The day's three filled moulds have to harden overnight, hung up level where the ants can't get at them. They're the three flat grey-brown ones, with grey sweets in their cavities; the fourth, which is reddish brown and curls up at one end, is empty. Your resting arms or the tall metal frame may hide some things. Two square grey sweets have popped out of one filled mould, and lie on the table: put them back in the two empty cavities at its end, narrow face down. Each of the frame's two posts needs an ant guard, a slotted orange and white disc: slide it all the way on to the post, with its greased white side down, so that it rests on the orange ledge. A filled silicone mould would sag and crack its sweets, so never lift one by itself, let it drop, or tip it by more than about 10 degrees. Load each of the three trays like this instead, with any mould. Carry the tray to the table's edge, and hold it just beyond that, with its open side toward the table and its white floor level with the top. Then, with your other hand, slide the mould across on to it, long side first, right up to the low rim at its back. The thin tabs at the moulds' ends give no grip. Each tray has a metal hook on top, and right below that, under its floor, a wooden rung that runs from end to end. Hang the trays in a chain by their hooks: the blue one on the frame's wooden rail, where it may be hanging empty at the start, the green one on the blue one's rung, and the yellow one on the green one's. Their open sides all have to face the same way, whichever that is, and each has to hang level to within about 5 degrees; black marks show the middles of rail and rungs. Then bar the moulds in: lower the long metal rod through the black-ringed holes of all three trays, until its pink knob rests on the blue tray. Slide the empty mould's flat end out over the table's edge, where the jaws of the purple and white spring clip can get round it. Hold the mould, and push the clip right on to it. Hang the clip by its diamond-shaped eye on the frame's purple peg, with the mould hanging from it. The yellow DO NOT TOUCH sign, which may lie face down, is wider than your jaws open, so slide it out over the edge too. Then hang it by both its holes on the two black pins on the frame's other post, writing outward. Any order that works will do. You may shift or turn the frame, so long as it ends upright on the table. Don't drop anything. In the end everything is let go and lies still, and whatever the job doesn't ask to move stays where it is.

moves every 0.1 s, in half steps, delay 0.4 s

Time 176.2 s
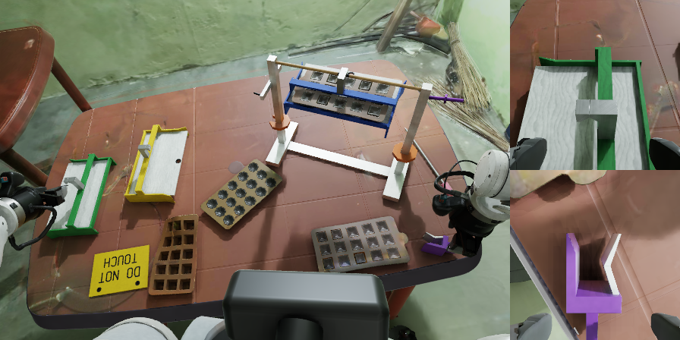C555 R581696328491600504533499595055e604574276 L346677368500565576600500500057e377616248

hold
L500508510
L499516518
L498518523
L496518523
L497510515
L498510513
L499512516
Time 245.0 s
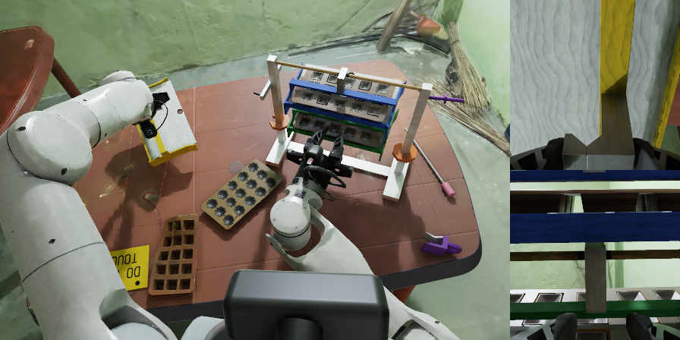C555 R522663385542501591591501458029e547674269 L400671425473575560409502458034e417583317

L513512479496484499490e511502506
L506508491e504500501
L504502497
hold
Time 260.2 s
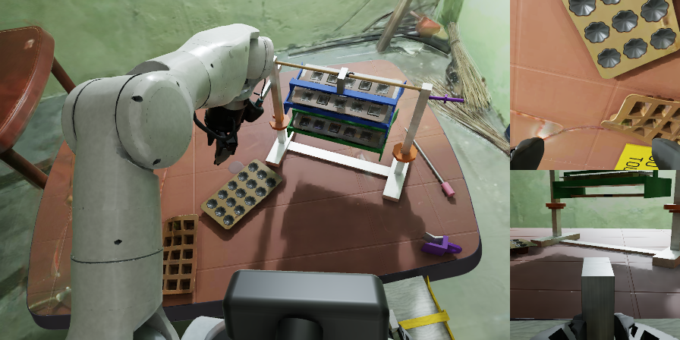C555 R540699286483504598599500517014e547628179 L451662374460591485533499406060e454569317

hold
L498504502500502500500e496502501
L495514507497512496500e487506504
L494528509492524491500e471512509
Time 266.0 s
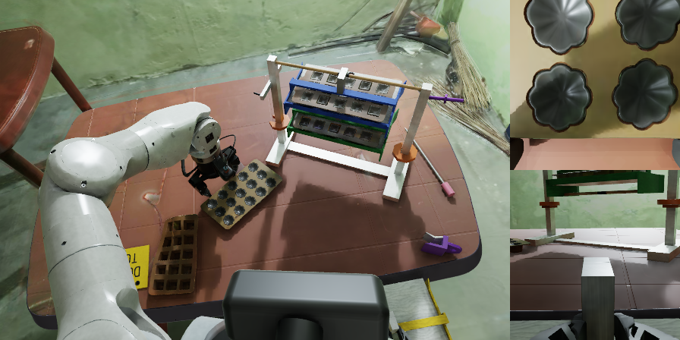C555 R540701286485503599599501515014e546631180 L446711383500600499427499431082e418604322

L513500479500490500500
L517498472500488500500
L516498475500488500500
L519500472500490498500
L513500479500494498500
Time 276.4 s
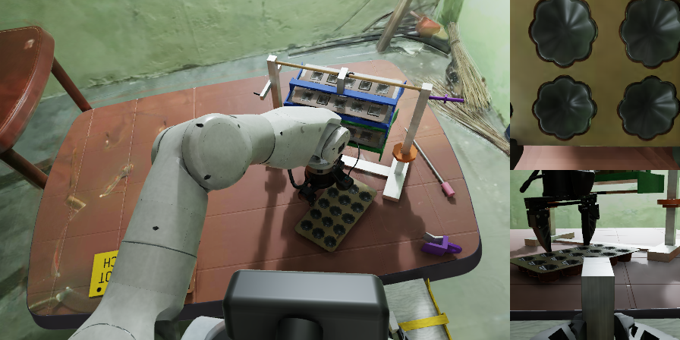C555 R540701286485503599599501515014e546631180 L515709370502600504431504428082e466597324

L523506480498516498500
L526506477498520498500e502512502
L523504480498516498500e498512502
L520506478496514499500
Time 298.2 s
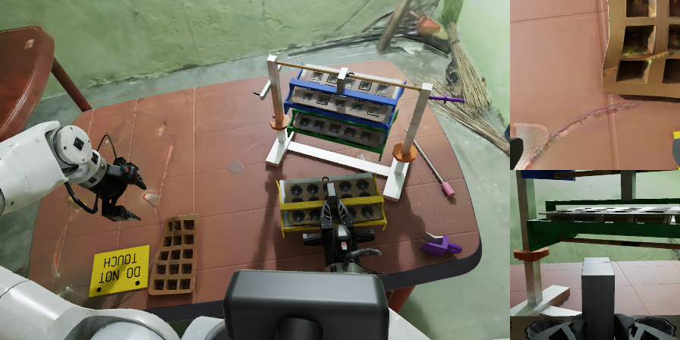C555 R517681351497503600600501503014e575669232 L401686358523597503498503400082e388581288

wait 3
R503504508500504498490e495504507
R512514530500512500490e480512526
R521522559500522500490e461522552
R525526583500532500490e445526577
R521522594500536500490e432522598
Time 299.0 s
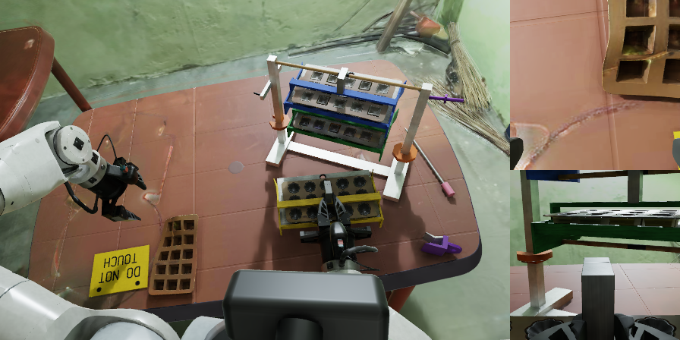C555 R516682352498503600600500502014e574671236 L401686358523597503498503400082e388581288

R511512596500534500490e430512606
R506498590502532500490e430500606
R500486577502528500490e436490595
R494482558502522500490e449486576
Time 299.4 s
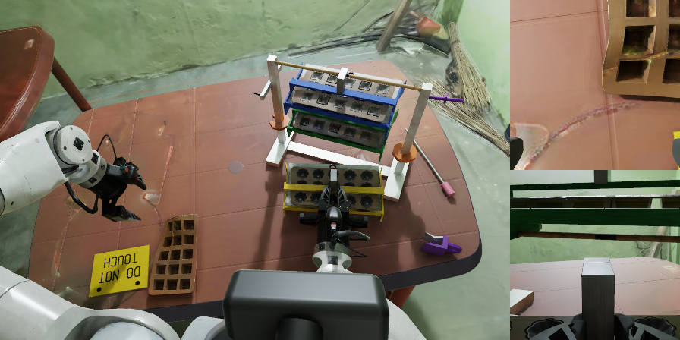C555 R521686365516504599599500484014e566674246 L401686358523597503498503400082e388581288

R494486534502514498490e468488548
R497494515e487494519
hold
hold
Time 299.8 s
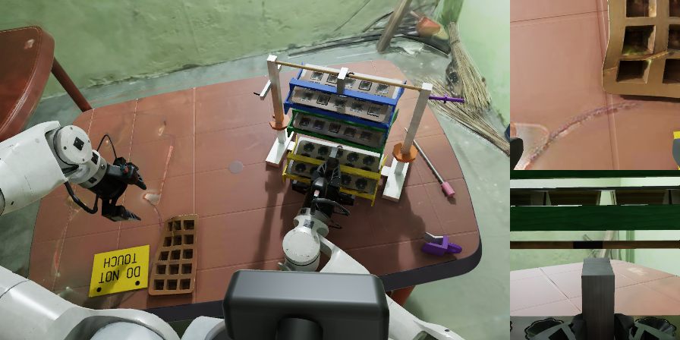C555 R522686381538504592592501462014e553675265 L401686358523597503498503400082e388581288

hold
hold
R506498511
R510496521
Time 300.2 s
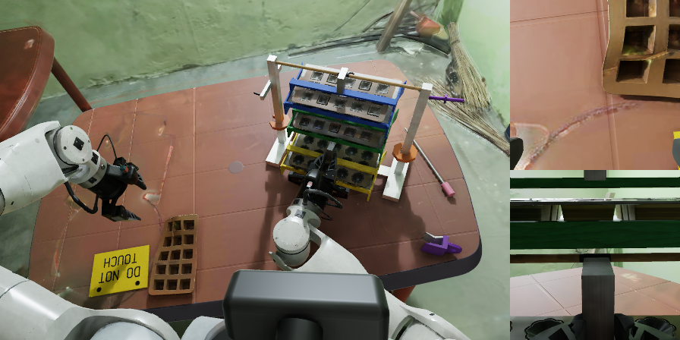C555 R521685384542503591591500458014e549673270 L401686358523597503498503400082e388581288

R513494524
R512496522
R512496520
R510496521
R508496519
R507496515
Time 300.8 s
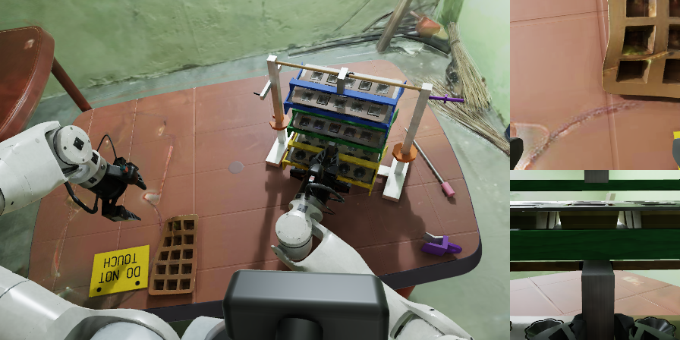C555 R523684388542503591591500458014e549672272 L401686358523597503498503400082e388581288

R506498511
R506500511
R506500511
R503498508
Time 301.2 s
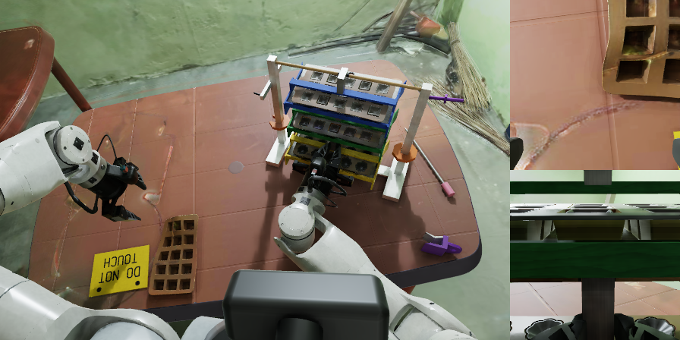C555 R525684391542503591591499458014e549672274 L401686358523597503498503400082e388581288

R503498508
R503500508
R505500507e495502497
R503500508
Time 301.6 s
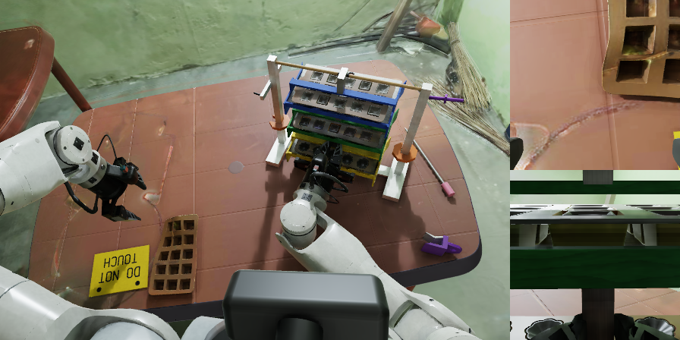C555 R526684393542503591591499458014e549671276 L401686358523597503498503400082e388581288

R505502505
R505502505
R503500506
R503500506
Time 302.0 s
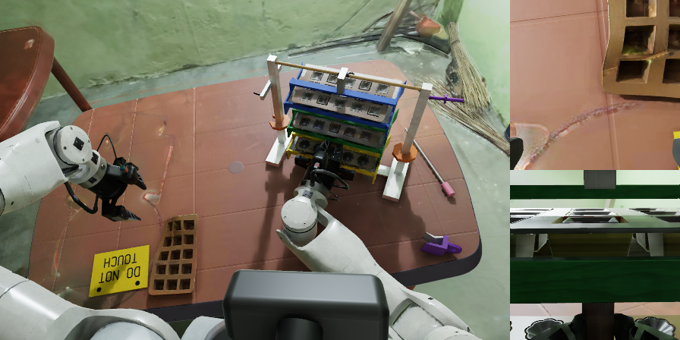C555 R526683395542503591591500458014e548671276 L401686358523597503498503400082e388581288

R503500508
R505500507
R503500506
R503500506
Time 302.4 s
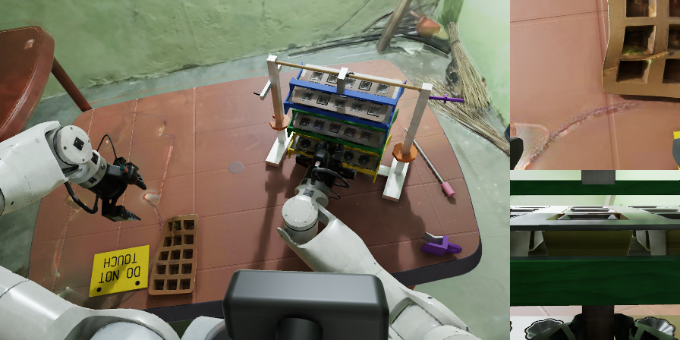C555 R527684396542503591591499458014e548671276 L401686358523597503498503400082e388581288

R503498508
R505498507
R503498508
R503500504
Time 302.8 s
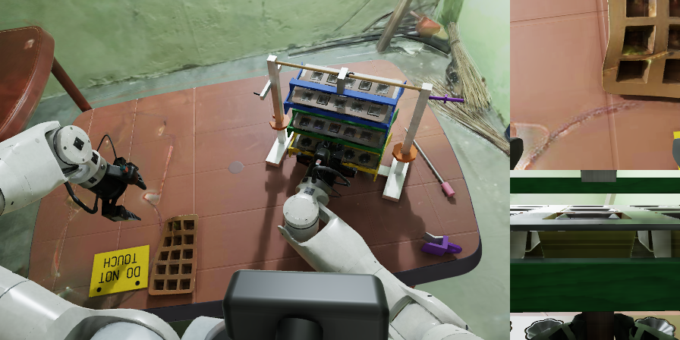C555 R527684397542503591591499458014e548670277 L401686358523597503498503400082e388581288

hold
hold
hold
R500504500
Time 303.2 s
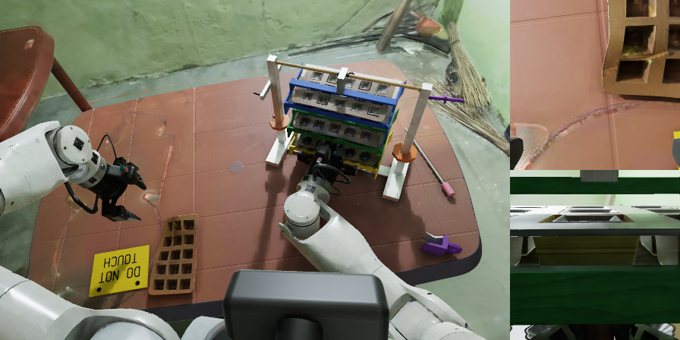C555 R528684398542503591591499458014e548670278 L401686358523597503498503400082e388581288

R500506500
R500508500
R498508500
R498506500
R498504498
R498504498
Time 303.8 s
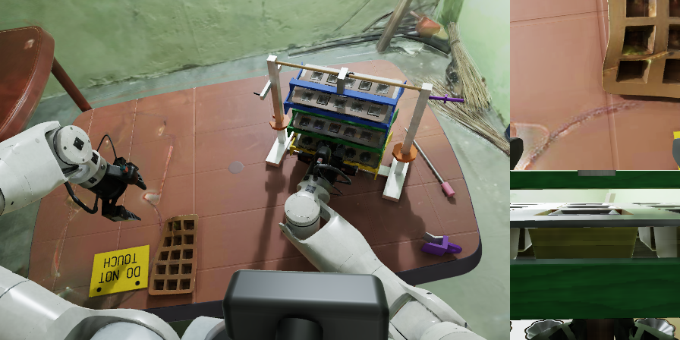C555 R528684398542503591591500458014e548670278 L401686358523597503498503400082e388581288

R498504498
R497506496
R495506497
R495506497500498500516
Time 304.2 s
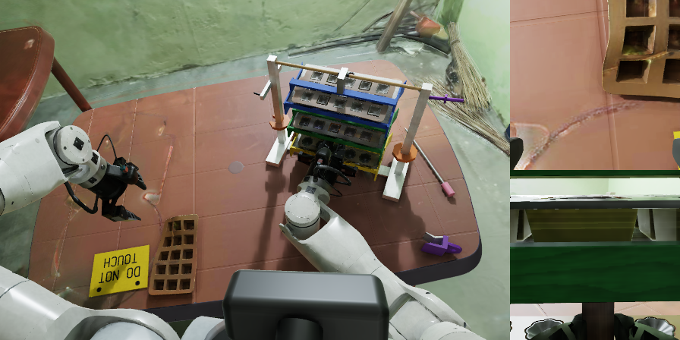C555 R528685398542503591591500458014e548670278 L401686358523597503498503400082e388581288

R496504499500498500516
R498504498500500500514
R499506496
R499506496
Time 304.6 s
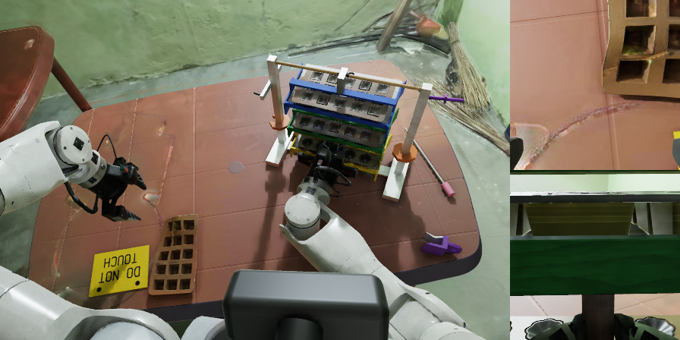C555 R528686398542503591591500458015e548670278 L401686358523597503498503400082e388581288

R500506498
R500506498
R494506487
R490506477
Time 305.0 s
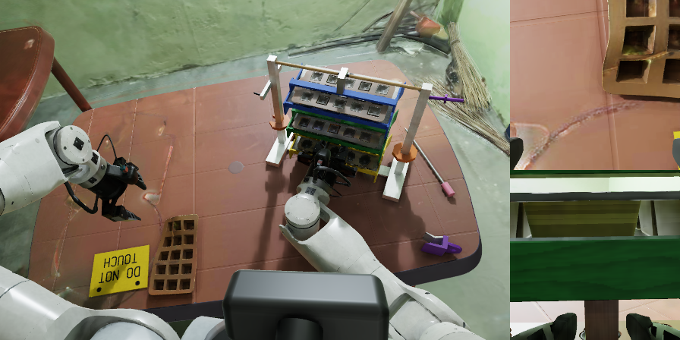C555 R528685398542502591591501458029e547670278 L401686358523597503498503400082e388581288

R487508474
R492510477
R492508479
R492508481
R493508485
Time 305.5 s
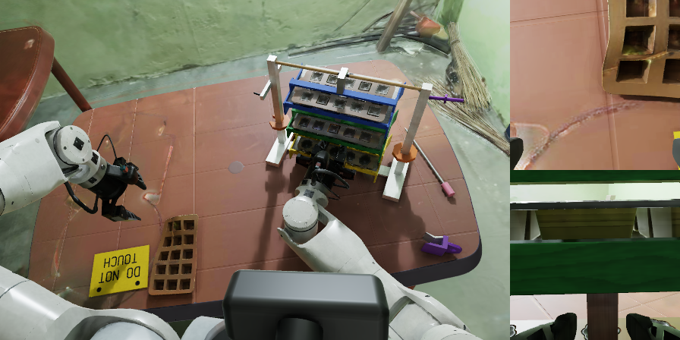C555 R527685396542502591591501458029e547671277 L401686358523597503498503400082e388581288

R495508485
R495508485
R495508485
R496508487
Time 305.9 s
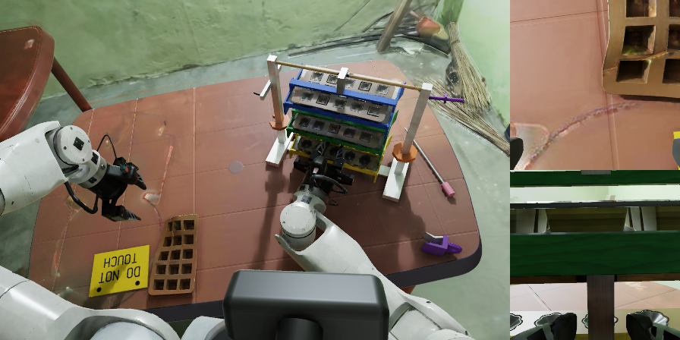C555 R525685393542502591591501458029e548672274 L401686358523597503498503400082e388581288

R496508487
R496508487
R496508489
R496508491
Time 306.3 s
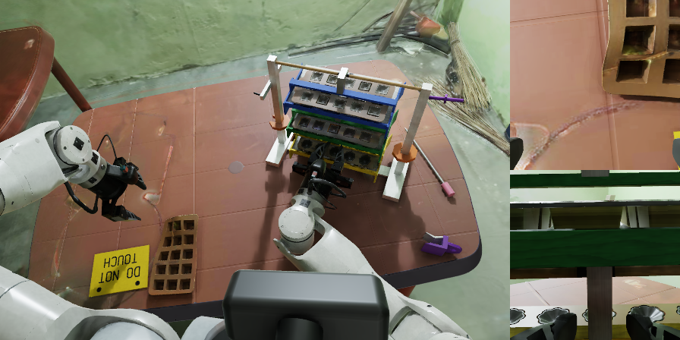C555 R524685390542502591591501458029e548672273 L401686358523597503498503400082e388581288

R496506491
R496506489
R496508489
R498508490
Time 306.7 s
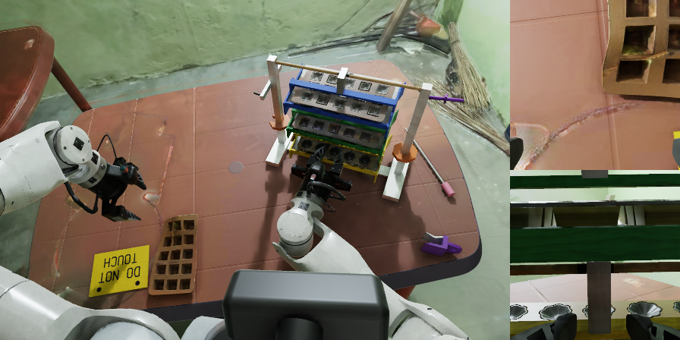C555 R523685389542502591591501458029e548673272 L401686358523597503498503400082e388581288

R498508490
R498508490
R496508489e493506483
R496506489e493506483
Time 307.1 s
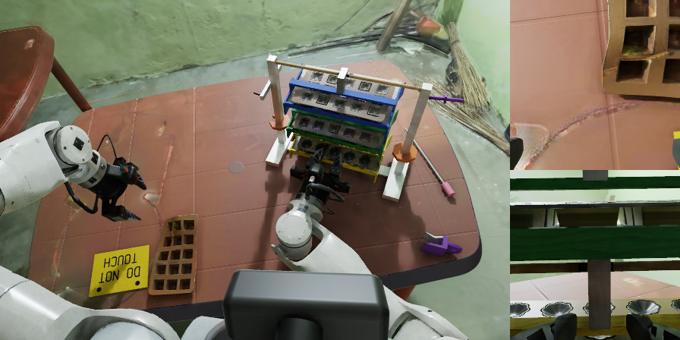C555 R523685388542502591591501458029e548673271 L401686358523597503498503400082e388581288

R499510492
R499508496
R499506496
R499506496
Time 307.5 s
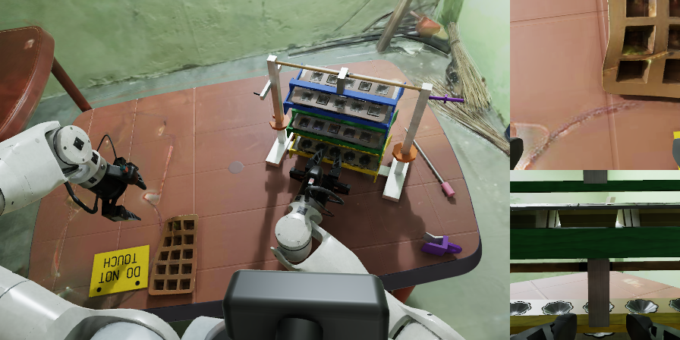C555 R522685386542502591591501458029e547673270 L401686358523597503498503400082e388581288

R501506496
R502506498
R502508498
R502508498
R502508498
R502508498
R502508498
R502506498
R502504498
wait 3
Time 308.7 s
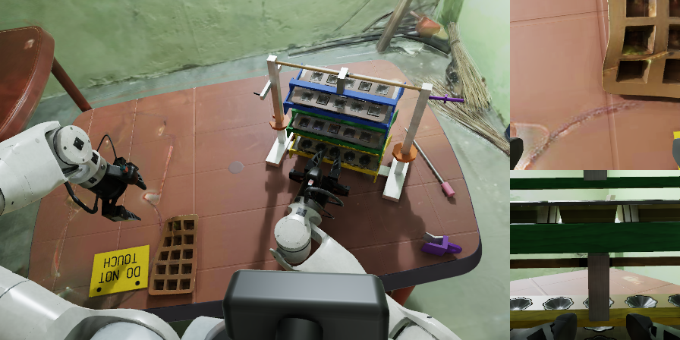C555 R522685386542502591591501458029e547674269 L401686358523597503498503400082e388581288

R506504499498498500500e509502494
R516506497496494503500e526504485
R531508492495486505500e550506473
R540502487496480509500e572504458
R543492478496476509500e584498448
R531478470496470511500e591490443
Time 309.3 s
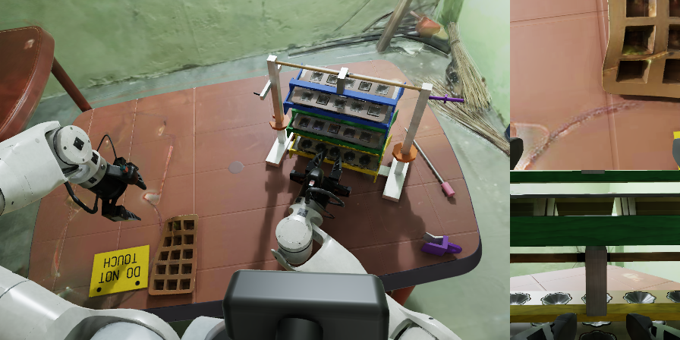C555 R522686385541503591591500459029e547674268 L401686358523597503498503400082e388581288

R515464459496464511500e595480440
R497450450497460509500e593472440
R482444444499460508500e582466448
R472448446499464506500e569466457
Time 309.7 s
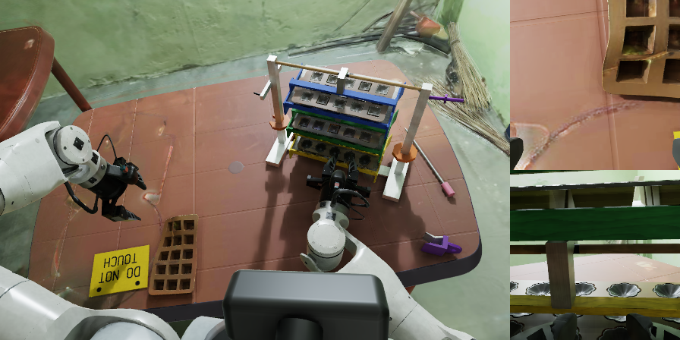C555 R530686382525510596597504474029e563674260 L401686358523597503498503400082e388581288

R471456452501472504500e551470468
R480470467500482502500e531480482
R491488485500492502500e513492492
R498496498
